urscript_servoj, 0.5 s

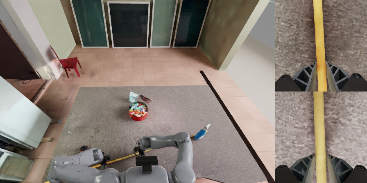R joints -21 -64 -23 -95 34 44 27, 297 16 20, -2 22 -98, 98 21 3, 15. L joints -22 -14 79 -110 -31 15 -22, 216 328 22, 3 -20 -98, -98 -21 1, 14. Camera -112 58 1326, 69 -3 -72, -3 -100 1
servoj([-0.3725, -1.1212, -0.3930, -1.6649, 0.5881, 0.7644, 0.4640]) # right
rq_move(209) # right
servoj([-0.3911, -0.2394, 1.3872, -1.9117, -0.5389, 0.2665, -0.3877]) # left
rq_move(212) # left

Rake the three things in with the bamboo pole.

servoj([-0.3576, -1.1225, -0.4253, -1.6932, 0.6512, 0.7716, 0.4235]) # right
rq_move(255) # right
servoj([-0.3999, -0.2395, 1.3963, -1.9023, -0.5148, 0.2453, -0.3950]) # left
rq_move(255) # left
